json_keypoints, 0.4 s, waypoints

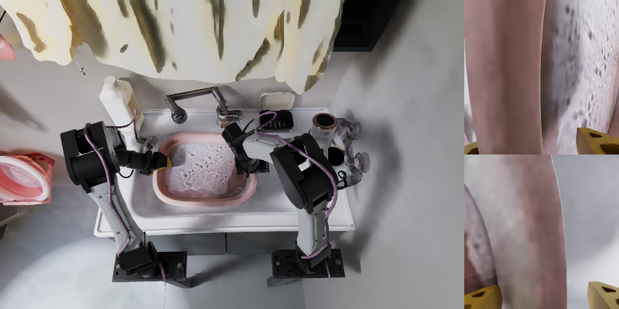R 320 -94 -3, 18 -22 -96, -2 -97 23, 54. L 335 219 -9, 8 -80 -60, -4 -60 80, 37. Camera -106 3 907, 47 -2 -88, -2 -100 1
{"right": {"points": [297.7, -66.9, 111.9, 320.4, -58.0, -11.2, 319.2, -129.7, 5.4]}, "left": {"points": [326.0, 314.7, 62.2, 333.8, 201.7, 13.5, 336.3, 235.8, -32.0]}}

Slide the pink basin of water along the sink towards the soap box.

{"right": {"points": [294.9, -72.8, 109.6, 315.7, -68.6, -13.9, 314.7, -138.6, 4.7]}, "left": {"points": [324.7, 307.6, 65.3, 331.7, 193.3, 20.0, 333.5, 225.2, -25.8]}}
